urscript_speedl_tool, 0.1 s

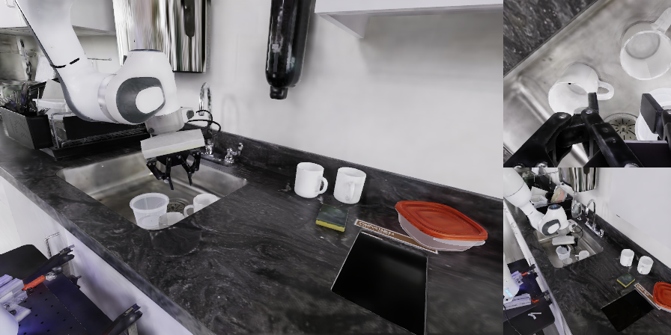R -174 312 647, 14 97 19, -93 20 -30, 48. Camera 497, 3 36 93, 100 -7 0

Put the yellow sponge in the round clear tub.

speedl(in_tool([0.117, -0.241, -0.021, 0.05, -0.08, 0.53]), a=5)
rq_move(4)
